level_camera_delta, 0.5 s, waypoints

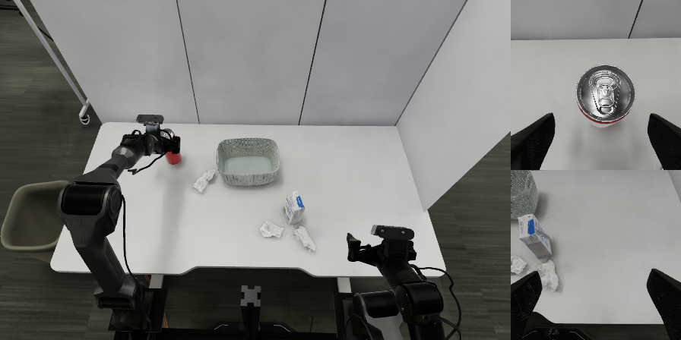R 293 741 282, -4 63 77, 100 4 2, 100. L -299 822 638, 2 79 61, 100 0 -4, 88. Camera 959, 1 84 55, 100 -1 0

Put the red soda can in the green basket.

R456516567484491499500 L504519533500500499500
